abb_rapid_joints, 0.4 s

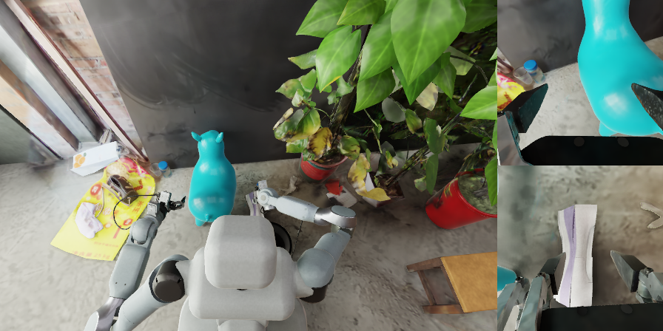R joints -9 56 -59 89 110 -28 53, 493 -87 149, 33 7 -94, 20 -98 0, 60. L joints 104 -45 -58 -125 -45 36 7, 428 346 376, 79 -19 -58, -24 -97 -2, 101. Camera -103 -15 1605, 49 0 -87, 1 -100 1
T_ROB_R: MoveAbsJ [-9.3,56.4,-59.1,89.1,110.3,-28.2,53.0], vmax, fine, tool0;
T_ROB_R: g_MoveTo 59.8;
T_ROB_L: MoveAbsJ [104.0,-45.2,-57.6,-125.1,-45.0,35.8,6.9], vmax, fine, tool0;
T_ROB_L: g_MoveTo 101.4;

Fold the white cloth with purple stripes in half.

Stop;
